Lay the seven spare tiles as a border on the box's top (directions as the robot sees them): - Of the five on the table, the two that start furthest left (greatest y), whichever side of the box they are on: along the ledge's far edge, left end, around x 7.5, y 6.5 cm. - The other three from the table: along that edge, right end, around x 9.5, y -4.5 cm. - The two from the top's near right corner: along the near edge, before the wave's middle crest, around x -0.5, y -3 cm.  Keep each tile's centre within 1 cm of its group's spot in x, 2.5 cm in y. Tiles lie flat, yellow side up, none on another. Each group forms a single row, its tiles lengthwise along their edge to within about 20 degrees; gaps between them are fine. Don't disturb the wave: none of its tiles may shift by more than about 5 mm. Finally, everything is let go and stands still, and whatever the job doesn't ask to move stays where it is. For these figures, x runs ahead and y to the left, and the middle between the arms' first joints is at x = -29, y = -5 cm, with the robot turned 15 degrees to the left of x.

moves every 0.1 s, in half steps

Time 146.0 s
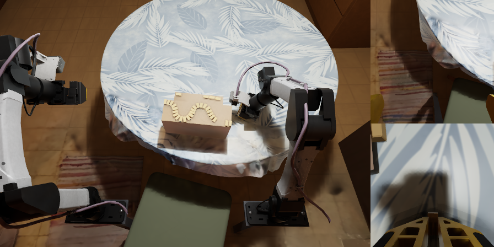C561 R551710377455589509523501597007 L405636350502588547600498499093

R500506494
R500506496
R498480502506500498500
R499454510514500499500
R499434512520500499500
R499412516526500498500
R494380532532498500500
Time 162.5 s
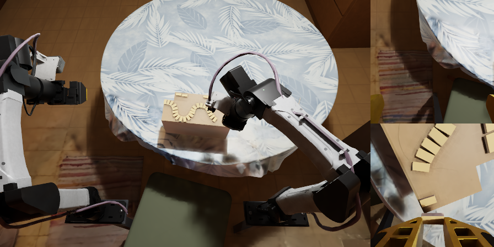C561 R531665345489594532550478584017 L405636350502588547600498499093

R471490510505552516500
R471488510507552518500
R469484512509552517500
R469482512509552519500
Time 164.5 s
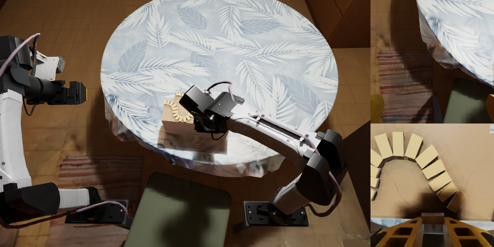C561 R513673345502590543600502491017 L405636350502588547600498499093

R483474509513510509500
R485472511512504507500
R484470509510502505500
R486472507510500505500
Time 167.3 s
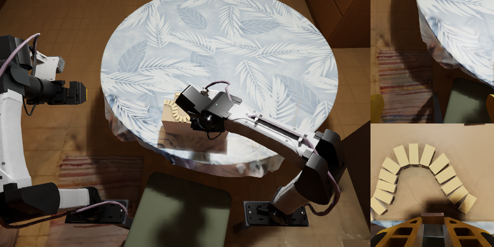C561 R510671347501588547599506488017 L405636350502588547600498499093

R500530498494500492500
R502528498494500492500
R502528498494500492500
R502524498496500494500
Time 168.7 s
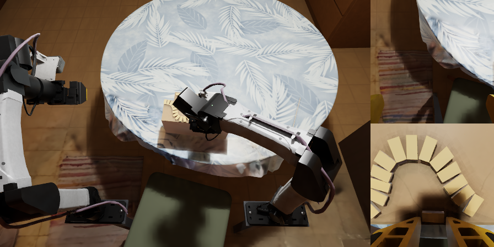C561 R510674346503589546599503489025 L405636350502588547600498499093

R504502500
R504502500
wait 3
R502476496504500506500
R504450494511500513500
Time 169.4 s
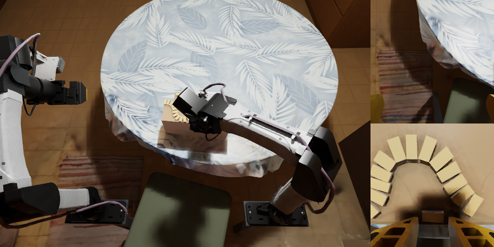C561 R510674346503589546599502489027 L405636350502588547600498499093

R508430492515500519500
R510410493520500525500
R529416484520502525500
R547432475517502521500
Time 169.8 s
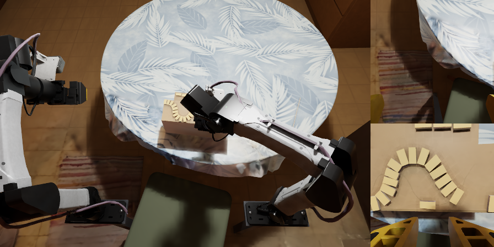C561 R512666345497586551599510489027 L405636350502588547600498499093

R563462482511504513500
R566480496508506508500
R560492506506504502500
R534490506
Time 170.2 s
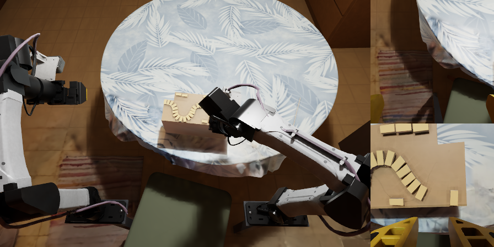C561 R524664342498585552598512484027 L405636350502588547600498499093

R523492511504498502500
R517494515502498502500
R519498517502500500500
R515498515502498498500
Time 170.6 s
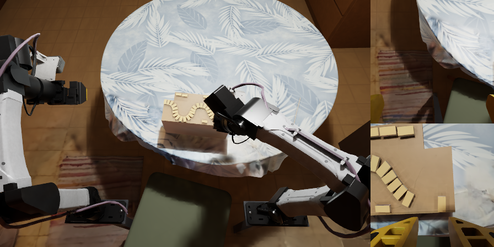C561 R527666343500586551598510483027 L405636350502588547600498499093

R511500513502498498500
R511502513500498498500
R511504513
R511504513500498498500
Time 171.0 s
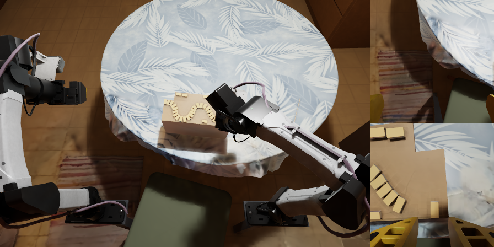C561 R529667344502587550598508482027 L405636350502588547600498499093

R509502514
R505498512
R500494508
R498492508
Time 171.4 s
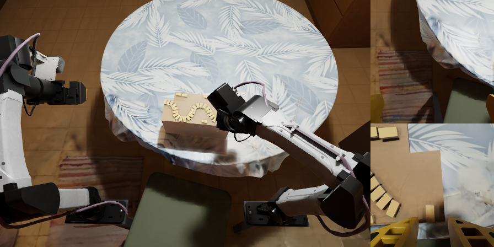C561 R530668345503587549598506482027 L405636350502588547600498499093

R498492508
R498492506
R498492506
R500492504
R500494504
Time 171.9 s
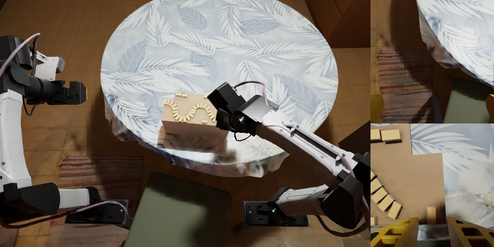C561 R530668346502587550598507483027 L405636350502588547600498499093

R500494502
R500494500
R500494500
R500494500
R500496500
R500496500
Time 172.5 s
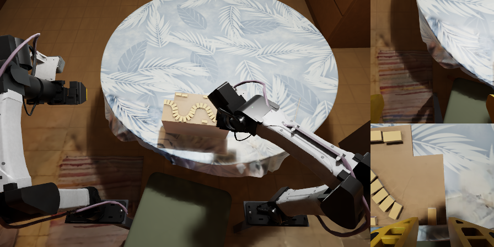C561 R530668346502587550598507483027 L405636350502588547600498499093

R500496500
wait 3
R498510502496508498500
R496518502494512496500
R496522504492514496500
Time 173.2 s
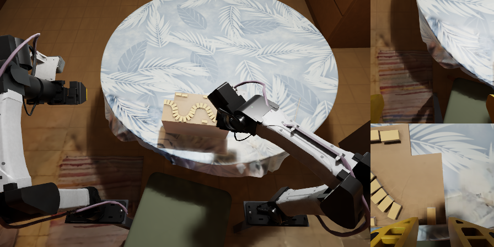C561 R530669346503587549598507481027 L405636350502588547600498499093

R494522506494510494500
R494516506496506494500
R494514506496504494500
R494516506496504492500
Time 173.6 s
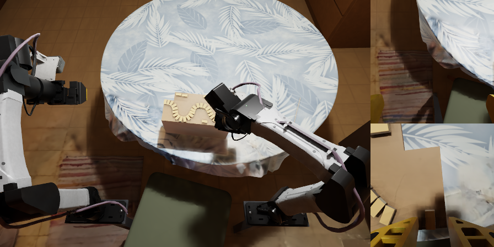C561 R530672346506589545598504479027 L405636350502588547600498499093

R494516506496504492500
R494512506498504494500
R494504508
R496502506
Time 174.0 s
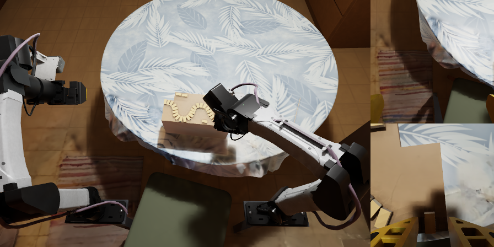C561 R530674346507590544598503478027 L405636350502588547600498499093

R496502506
R496502506
R496502506
R496502506
R498502504
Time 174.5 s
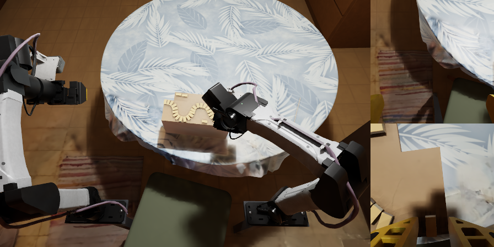C561 R530674347509589544597502477027 L405636350502588547600498499093

R498504502
R498504500
R498504498
R498504498
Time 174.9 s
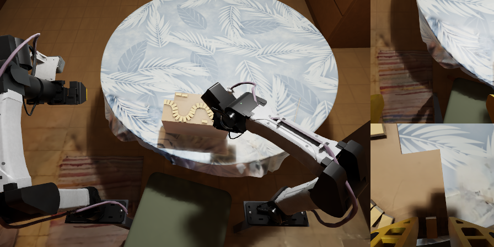C561 R530674347510589545597502476027 L405636350502588547600498499093

R498504498498498498480
R498504498498498500480
R500504498498498500492
R502504496
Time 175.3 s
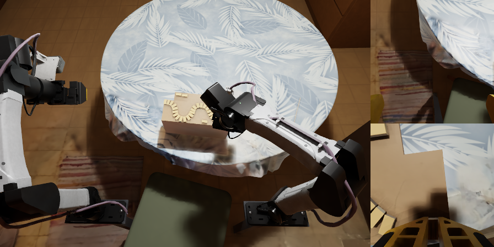C561 R530674348510589545597501476008 L405636350502588547600498499093

R502504496
R502504496
R504478494504500506500
R505454490513500513500
R509432487519498519500
R511418485523500523500
R501436488515488513500
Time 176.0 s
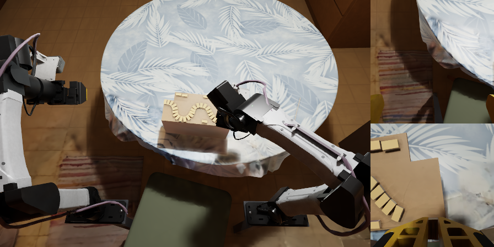C561 R531665346503586552597510477008 L405636350502588547600498499093

R492462492506476504500
R480478497502462494500
R472478502500454492500
R466478504501450490500
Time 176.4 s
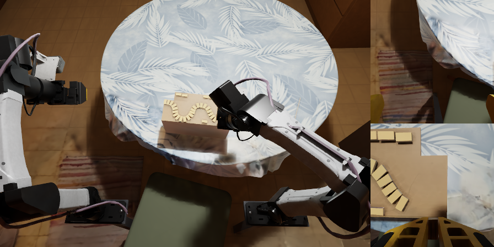C561 R529665345499586550600506492008 L405636350502588547600498499093

R462476506501448490500
R462478508501446490500
R460476508501446490500
R460478508502444492500
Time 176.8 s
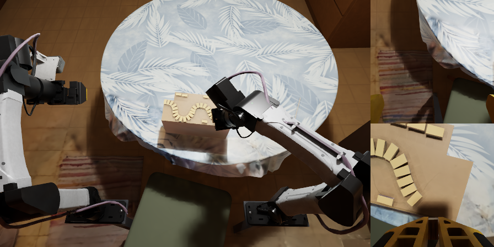C561 R525665346494588546599498517008 L405636350502588547600498499093

R460478508502444492500
R460478506504444492500
R458478506504444492500
R460480506504444494500
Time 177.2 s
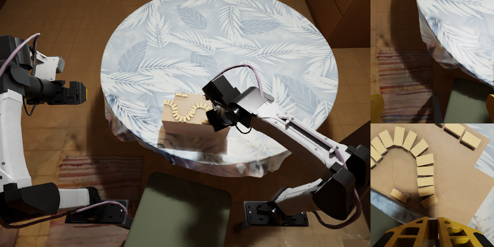C561 R521666346489590542591492541008 L405636350502588547600498499093

R458480506504444494500
R458480504504444496500
R458480506506444496500
R460482504506444498500
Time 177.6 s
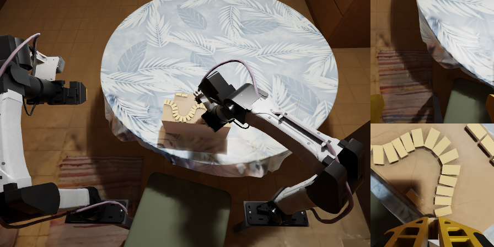C561 R517667347484591537579489560008 L405636350502588547600498499093

R458482504506442498500
R456480507506442498500
R454480507506442500500
R456482505506442500500
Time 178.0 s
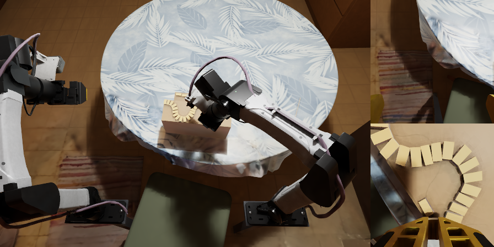C561 R512669347480593532558485580008 L405636350502588547600498499093

R458484502506442500500
R460484502508444502500
R462484502506448504500
R466482502506456506500
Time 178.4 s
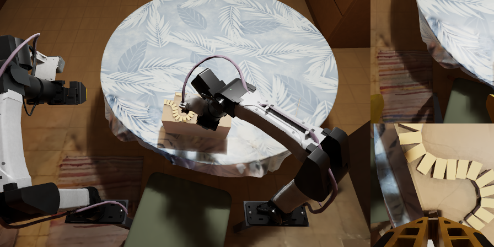C561 R509671347476594526536484592008 L405636350502588547600498499093

R466482504506460506500
R468482504506464506500
R468484504506464506500
R470484502506468506500
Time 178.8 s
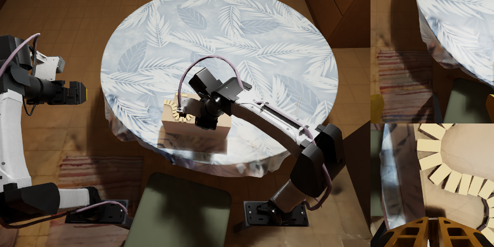C561 R507673347474594522520483597008 L405636350502588547600498499093

R476480503504478508500
R478474505505486510500
R480474505505490510500
R482474503505492510500
